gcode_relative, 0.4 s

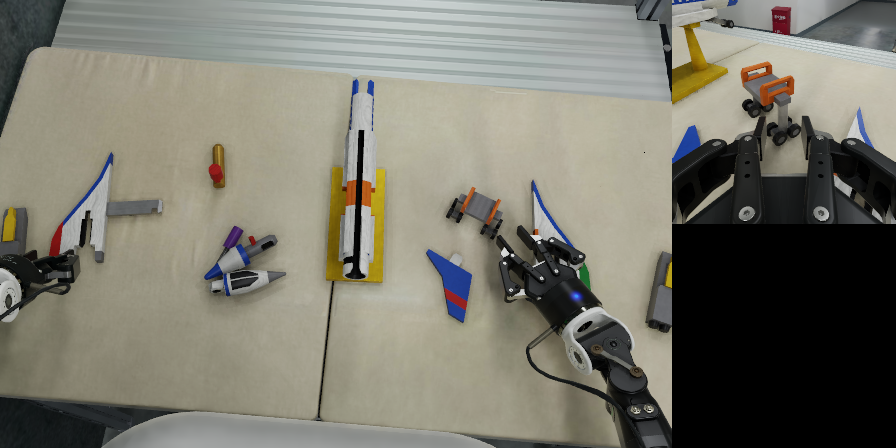R 486 -272 50, 83 48 -29, 50 -87 0, 35. L 404 440 39, 58 5 -81, -8 100 0, 55. Camera 98 -28 962, 39 3 -92, 8 -100 0

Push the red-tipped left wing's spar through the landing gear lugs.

T1 G91 G1 X0.0 Y0.1 Z-0.4 A0.0 B0.0 C0.0 S34.4
T2 G91 G1 X1.9 Y0.3 Z-5.0 A0.0 B-0.1 C0.0 S54.3
